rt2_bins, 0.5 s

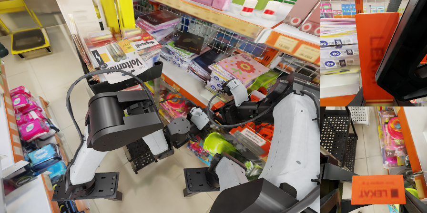R 185 -243 180, 59 36 -72, 50 -86 -3, 60. L 199 -243 126, 50 -86 8, -86 -50 -1, 20. Camera -83 -7 546, 62 -6 -78, -5 -100 3

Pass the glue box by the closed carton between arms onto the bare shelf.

0 128 128 128 128 127 129 98 129 129 128 128 128 128 215
